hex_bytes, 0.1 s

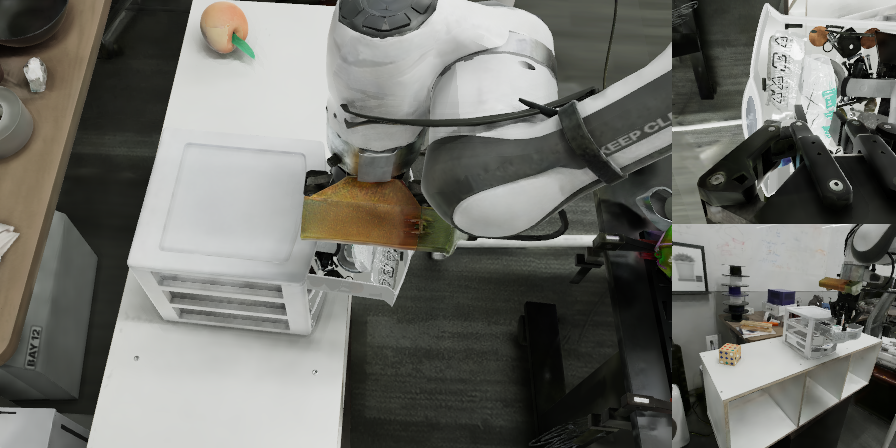R 32 700 358, -1 100 0, -99 -1 10, 26. Camera 846, 0 89 46, 100 0 0

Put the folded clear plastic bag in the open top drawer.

7FD7F9801800800800FFD
